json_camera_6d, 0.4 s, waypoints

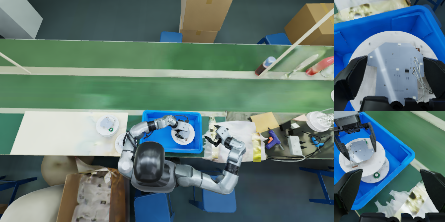R 255 119 825, -58 -35 74, 72 -64 26, 82. L 118 139 921, 65 52 55, -39 85 -35, 76. Camera 1041, 2 -33 -94
{"right": {"position": [0.255, 0.119, 0.825], "rotation": [-0.384, -0.680, -0.624, 0.721, -0.643, 0.257], "gripper": 0.082}, "left": {"position": [0.118, 0.139, 0.921], "rotation": [0.656, -0.013, -0.755, -0.386, 0.853, -0.350], "gripper": 0.076}}

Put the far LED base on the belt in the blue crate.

{"right": {"position": [0.255, 0.119, 0.825], "rotation": [-0.385, -0.681, -0.624, 0.720, -0.644, 0.259], "gripper": 0.082}, "left": {"position": [0.140, 0.128, 0.918], "rotation": [0.643, 0.009, -0.766, -0.391, 0.863, -0.319], "gripper": 0.062}}
